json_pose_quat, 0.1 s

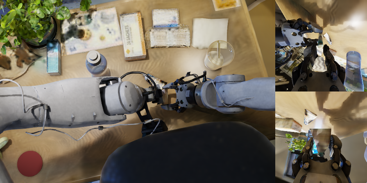R 304 -102 88, 22 61 -76, -97 18 -14, 55. L 307 -62 151, 6 -47 -88, 3 88 -47, 18. Camera 187 20 1059, 16 -4 -99, -22 -97 0
{"right": {"position": [0.304, -0.102, 0.088], "rotation": [0.302, -0.619, 0.705, 0.165], "gripper": 0.055}, "left": {"position": [0.307, -0.062, 0.151], "rotation": [0.034, 0.005, 0.970, -0.241], "gripper": 0.018}}

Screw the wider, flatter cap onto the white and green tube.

{"right": {"position": [0.305, -0.104, 0.087], "rotation": [0.302, -0.619, 0.706, 0.163], "gripper": 0.045}, "left": {"position": [0.306, -0.062, 0.150], "rotation": [0.063, 0.116, 0.963, -0.236], "gripper": 0.016}}
